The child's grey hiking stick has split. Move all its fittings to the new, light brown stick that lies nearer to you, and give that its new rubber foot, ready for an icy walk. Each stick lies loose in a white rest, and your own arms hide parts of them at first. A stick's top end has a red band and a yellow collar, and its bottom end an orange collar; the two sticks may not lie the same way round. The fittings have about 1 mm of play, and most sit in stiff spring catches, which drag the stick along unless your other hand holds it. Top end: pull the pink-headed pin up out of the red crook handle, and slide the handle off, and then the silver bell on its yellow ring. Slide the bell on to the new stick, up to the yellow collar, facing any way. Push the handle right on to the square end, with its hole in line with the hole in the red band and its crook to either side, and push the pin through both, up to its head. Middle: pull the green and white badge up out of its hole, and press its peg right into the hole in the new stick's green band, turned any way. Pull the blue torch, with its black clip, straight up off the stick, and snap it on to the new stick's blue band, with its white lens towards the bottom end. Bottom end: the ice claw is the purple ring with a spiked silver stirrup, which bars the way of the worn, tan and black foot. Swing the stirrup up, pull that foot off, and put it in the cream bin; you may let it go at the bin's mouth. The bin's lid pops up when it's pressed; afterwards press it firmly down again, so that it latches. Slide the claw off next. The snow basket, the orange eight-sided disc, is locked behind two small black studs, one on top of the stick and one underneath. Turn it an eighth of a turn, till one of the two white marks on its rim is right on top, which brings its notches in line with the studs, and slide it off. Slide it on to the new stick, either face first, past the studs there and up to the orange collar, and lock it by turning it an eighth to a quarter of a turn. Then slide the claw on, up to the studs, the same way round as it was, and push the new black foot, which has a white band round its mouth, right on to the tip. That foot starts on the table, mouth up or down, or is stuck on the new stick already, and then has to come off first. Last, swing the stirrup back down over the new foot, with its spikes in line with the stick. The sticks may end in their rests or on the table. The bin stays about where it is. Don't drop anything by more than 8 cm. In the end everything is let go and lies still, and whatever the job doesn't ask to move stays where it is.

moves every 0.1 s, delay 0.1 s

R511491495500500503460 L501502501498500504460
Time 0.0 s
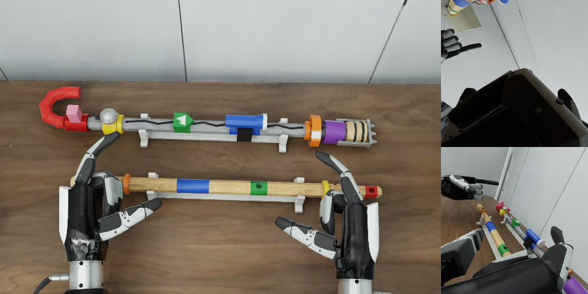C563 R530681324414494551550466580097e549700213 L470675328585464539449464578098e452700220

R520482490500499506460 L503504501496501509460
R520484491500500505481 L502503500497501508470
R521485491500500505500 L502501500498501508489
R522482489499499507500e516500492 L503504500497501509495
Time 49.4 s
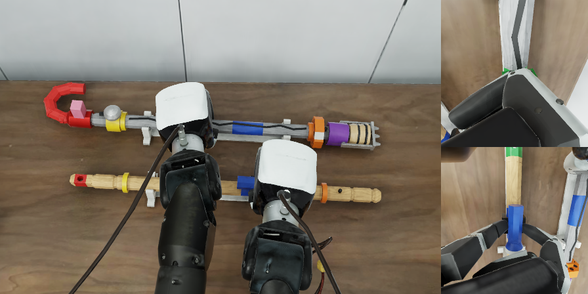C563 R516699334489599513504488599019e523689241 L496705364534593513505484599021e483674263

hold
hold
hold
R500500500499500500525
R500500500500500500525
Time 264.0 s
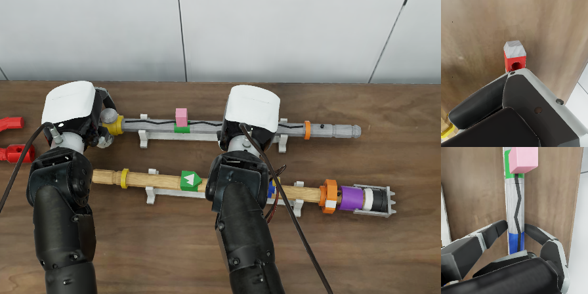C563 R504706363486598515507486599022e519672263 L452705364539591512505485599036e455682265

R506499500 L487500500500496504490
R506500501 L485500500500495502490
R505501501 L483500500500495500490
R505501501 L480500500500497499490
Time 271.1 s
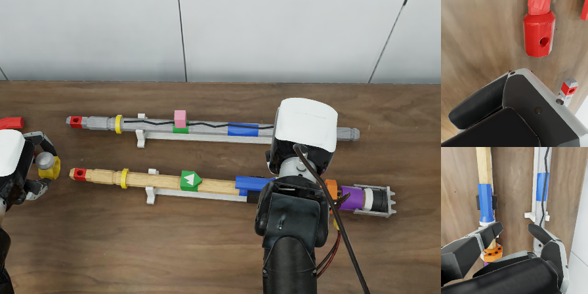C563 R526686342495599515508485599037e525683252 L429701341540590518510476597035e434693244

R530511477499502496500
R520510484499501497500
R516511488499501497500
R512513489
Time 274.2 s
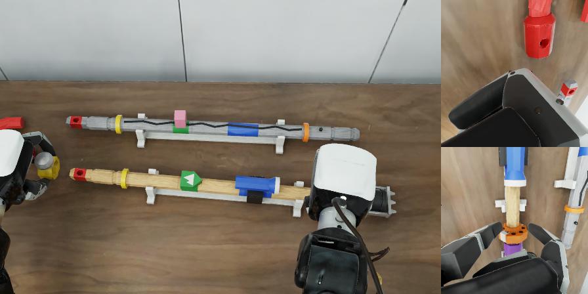C563 R539696331501599515509485598037e534692240 L429701341539590519509476597035e435693244

R500513499 L511510498
R500513499 L508506499
R500511500 L502502500
R500511500
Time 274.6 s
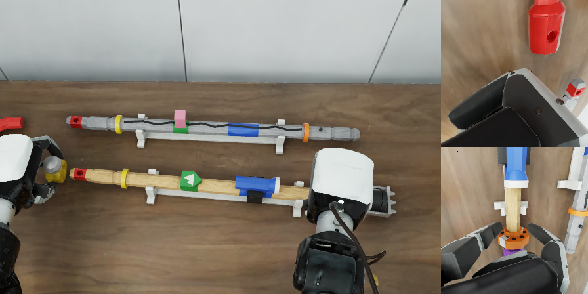C563 R539701331501599515509485598037e534693238 L431703341539590518509476597035e436694243

R500510500
R500508500
R500508500
R500508500
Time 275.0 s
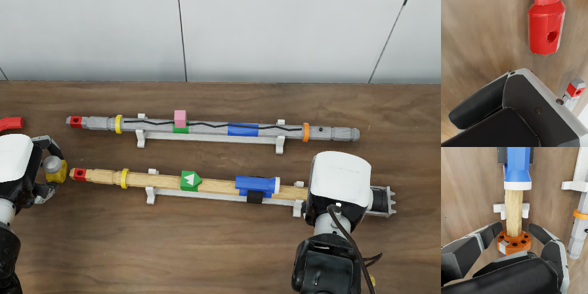C563 R539704332501599515509485598038e534694237 L431703341539590519509476597035e436694243

R500506500
R500504499
R500502500
R500502500499500500460
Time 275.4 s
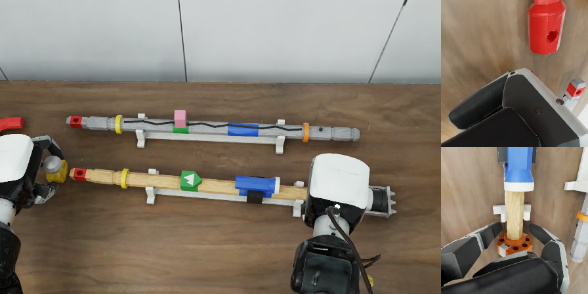C563 R539705332501599514509486599038e534694236 L432703341539590519509476597035e436694243

R500501500499500500460
R500500500500500500484
R500500500500500499483
R500500500500500500483
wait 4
L502501500499501500490
L503503500
L504503500
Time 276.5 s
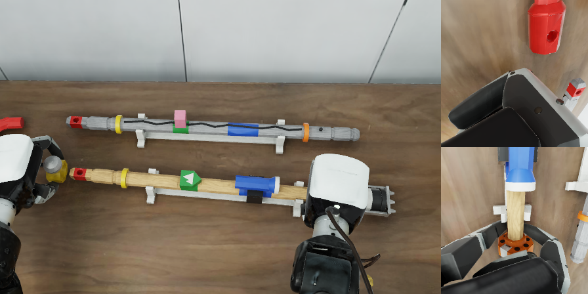C563 R539706332501599514509486599021e534694236 L432704341539590518509476597035e436694243

L505504500498501500490
L507502500
L508501500499502500490
L508500500
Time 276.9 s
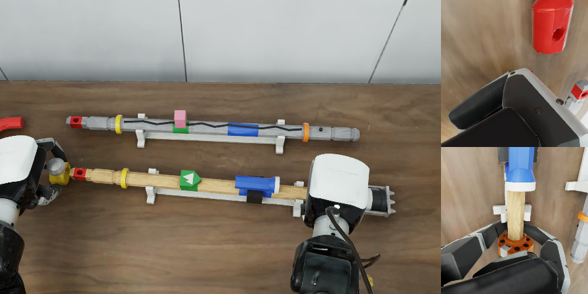C563 R539706332501599514509486599021e534694236 L433705340539591516510478597035e437694243

L508500500
L510499500
L509499500
L509499500
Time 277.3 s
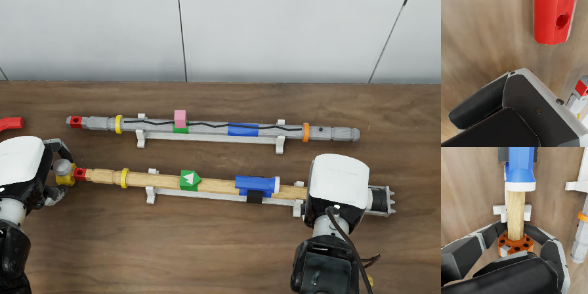C563 R539706332501599514509486599021e534694236 L436705340539591516511478597035e439694243

L510500500500499499490
L510500500
L511499499500501498490
L509499499500502499490
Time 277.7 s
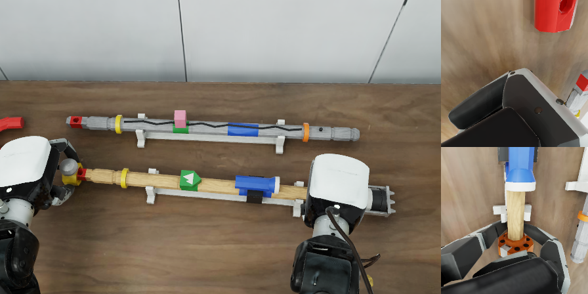C563 R539706332501599514509486599021e534694236 L438705340540590516510478597035e441694243

L508499500
L509499500500502499490
L509499500500503500490
L509498500
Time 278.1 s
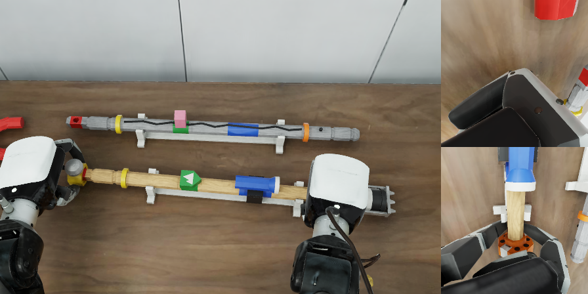C563 R539706332501599514509486599021e534694236 L440705340541590516511478597035e442694243

L510499499500501501490
L510499499
L510499500500500501490
L508499499500499500490
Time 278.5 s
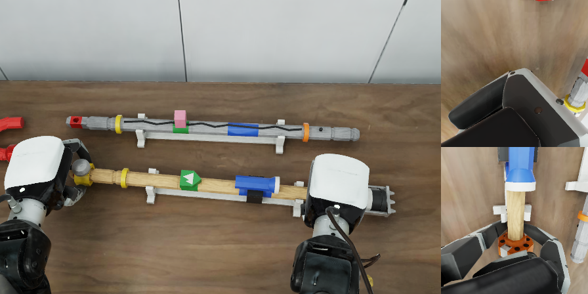C563 R539706332501599514509486599021e534694236 L443705340539591516512478597035e444695242

L509499499500498499490
L509499499
L509499499500501498490
L509499499
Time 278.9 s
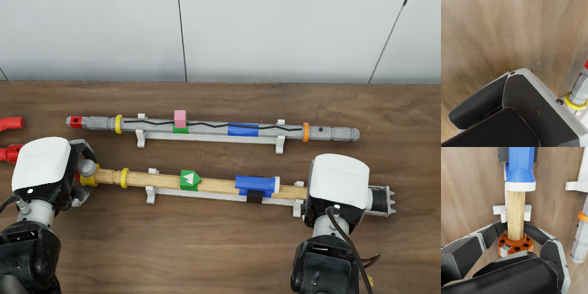C563 R539706332501599514509486599021e534694236 L446705340540590516510478597035e446695242

L507500499
L508500499500503500490
R499500500 L510500499500505500490
L511499499500505500490
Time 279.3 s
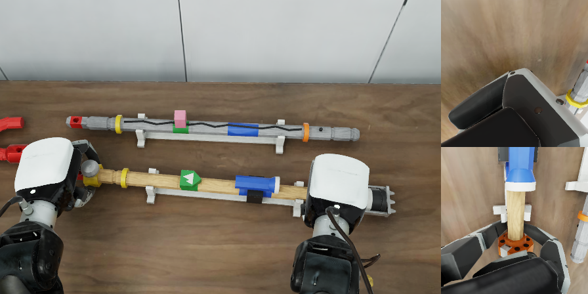C563 R539706332501599514509486599021e534694236 L447705339541590516510478597035e447695242

L513499499500503502490
R499500500 L515500499500500503490
R498500500 L515499499
R498500500 L514499499500498499490
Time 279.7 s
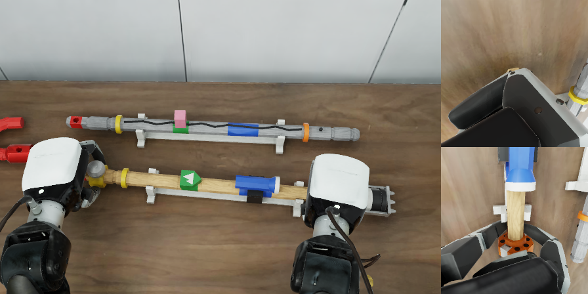C563 R539706332501599514509486599021e534694236 L450705339538591516512479597035e448695242

R497500500 L511500499500497497490
R497500500 L511500499500498497490
R496500501 L511500499500501497490
R496500500 L511500499500504497490
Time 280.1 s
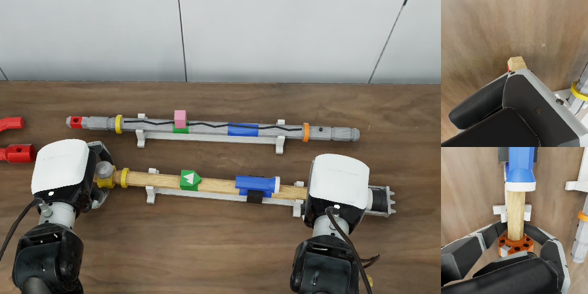C563 R539706331502599514510486599021e534694236 L453705339539590517508478597035e452695241

R496501500 L510500499500504497490
R495501500 L509500499500504500490
R495501500 L510500499500505502490e491500500
R494501500 L511500499500506502490e490500500
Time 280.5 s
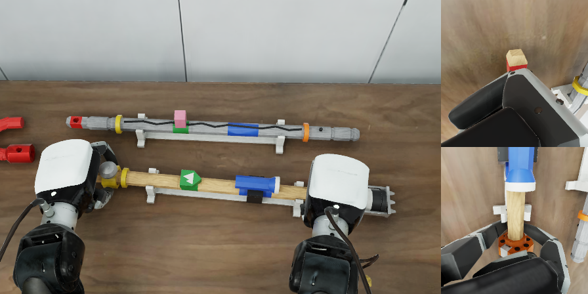C563 R539706331502599514510486598021e534694236 L455705339541590516511478597035e452695241

R494501500 L511500499500503502490
R494501500 L510500499500498502490
R493501500 L512500499500498502490
R494501500 L511500498500502499490
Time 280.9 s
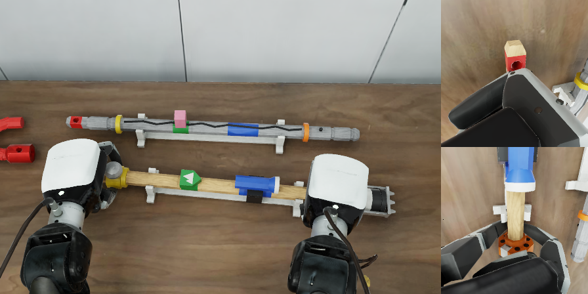C563 R539706331503599514510486598021e534694236 L456705339537591517510478597035e452695241

R494501500 L510499499500506496490
R494501500 L510500499500502497490
R494501500 L510500499500496500490
R496501500 L508500499500497500490
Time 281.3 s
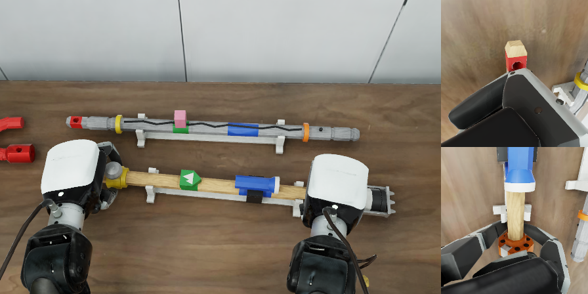C563 R539706332503599514510486598021e534694236 L456705339537591518508478597035e452696240

R499501500 L506499499500502498490
R501501500 L502499500499504498490
R503501499 L499500500499504500490
R503501499
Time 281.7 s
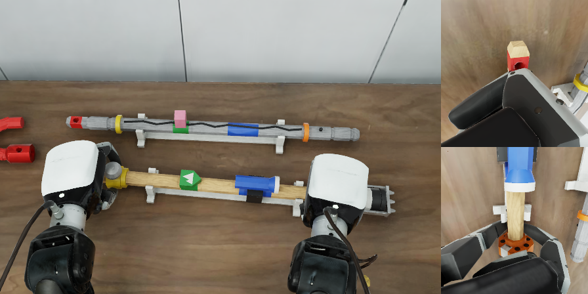C563 R539706332502599514510485598021e534694236 L456705338539590517508478597035e453696240

R502500499
R502500499
R502500499
R502500499
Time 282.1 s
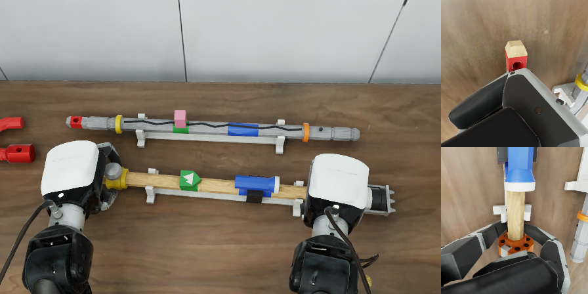C563 R539706332502599514510485598021e534694236 L456705338539591517509478597035e452696240

R502500500
R502500500
R502500499
R502500499
R502501499
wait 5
L501500500500500499524
L501500500500500500524
L500500500500500500520
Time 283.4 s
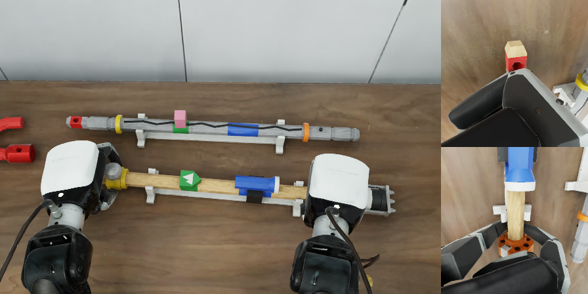C563 R539706332501599514509486599021e534694236 L456706338540591516510479597046e452696240

L500498500501500500506
L499497500
L499497501
L500497501
L499498500
L499497500
L498489500
L497480499
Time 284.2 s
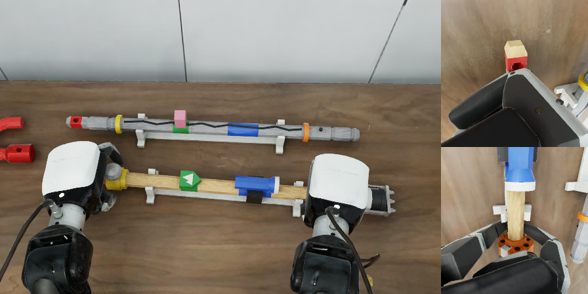C563 R539706332501599514509486599021e534694236 L457706337540591514510480598048e452695241

L493466501502499500496
L490456502502498500500
L477461507502496500500
L467470512502496500500
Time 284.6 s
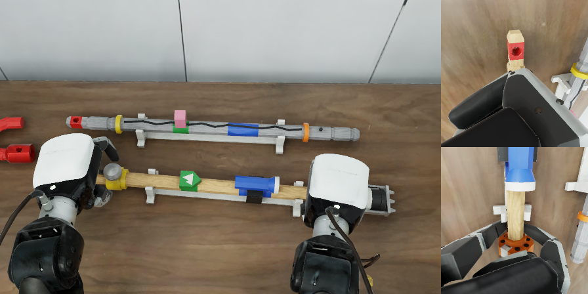C563 R539706332501599514509486599021e534694236 L454694337540591513510481598048e450694245

L469482510501496499500
L467490510501496500500e486493512
L465494511501497499500e484493511
L460496512500497499500
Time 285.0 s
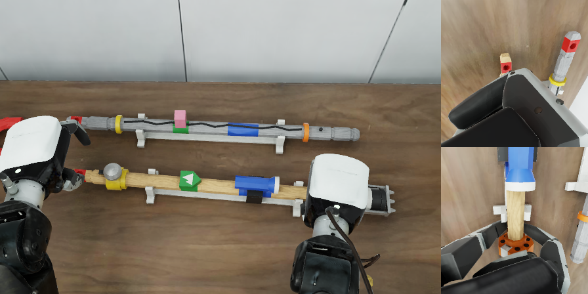C563 R539706332501599514509486599021e534694236 L443691341541590514507482598048e443691251

L470496508500497500500
L471495509501497501500
L468496510501497500500
L462496511500497500500
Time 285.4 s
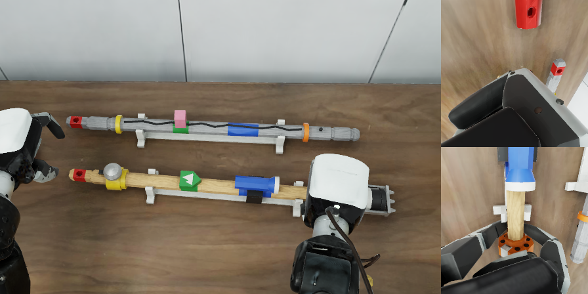C563 R539706332501599514509486599021e534694236 L432691344541590513505483598048e436688254

L457497511500496500500
L460498512500497500500
L465499511500497500500e473488505
L476498507e479491502
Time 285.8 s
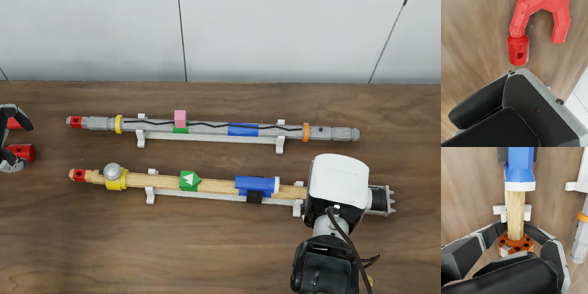C563 R539706332501599514509486599021e534694236 L418692348542590514502484599048e428685256

L482504504
L489509504500498500500
L492512503
L493510503
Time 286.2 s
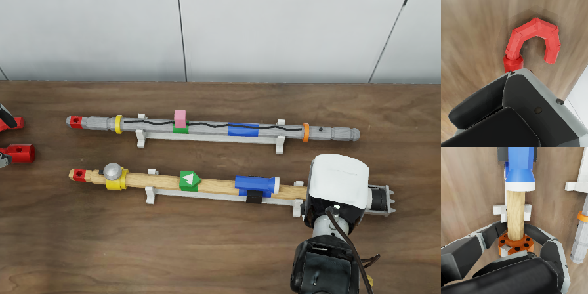C563 R539706332501599514509486599021e534694236 L413695350542590514499485599048e424683257

L493507502
L494504501
L497504501500499501500
L498504501
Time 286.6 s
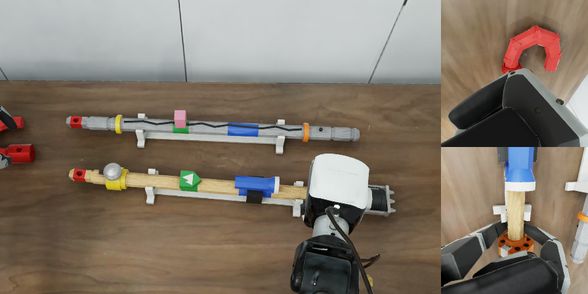C563 R539706332501599514509486599021e534694236 L412697351542590514499485599048e424683257

L498506501
L498506501
L499504500
L499502499
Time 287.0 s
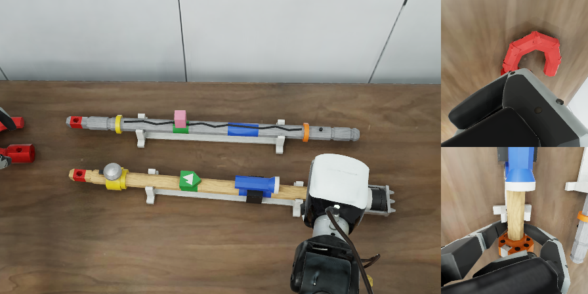C563 R539706332501599514509486599021e534694236 L411699351542590514499485599048e424683257

hold
hold
hold
hold
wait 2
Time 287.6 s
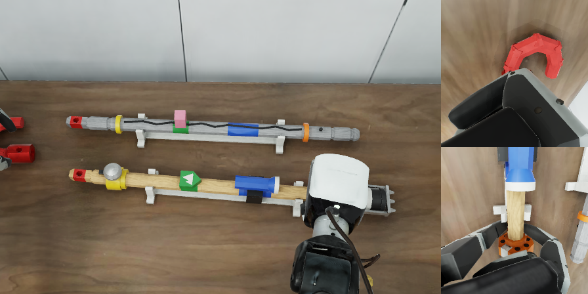C563 R539706332501599514509486599021e534694236 L411699351541590514498485599048e424683256

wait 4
L501507500500499500500
L502513501
L503512500
L502513499499499499500
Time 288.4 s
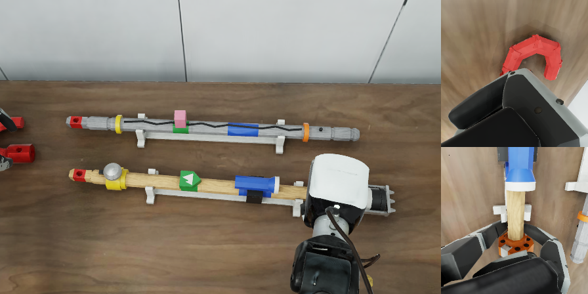C563 R539706332501599514509486599021e534694236 L412701351541590515497484599048e425684256

L501511500
L502512500
L502511499
L502509500
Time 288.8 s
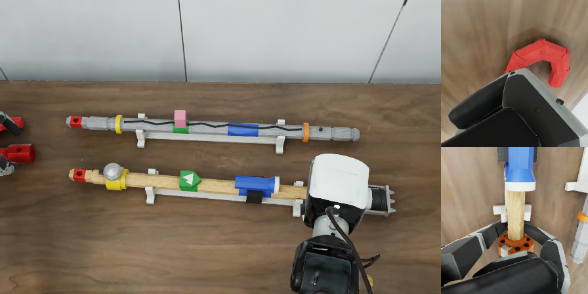C563 R539706332501599514509486599021e534694236 L412705352541590516496484599048e426685255

L501509500
L501509500
L501507500
L501505500
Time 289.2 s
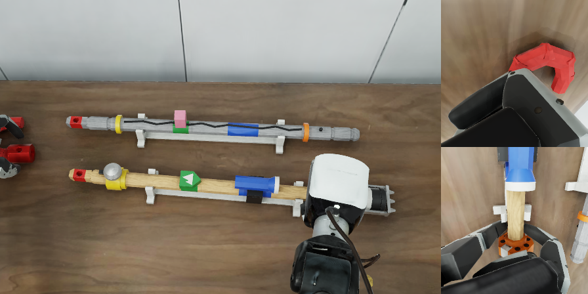C563 R539706332501599514509486599021e534694236 L412707352541590516496484599048e426685255

L501502500499500500460
L501501500499500500460
L501500500500500500475
L501500500500500500475
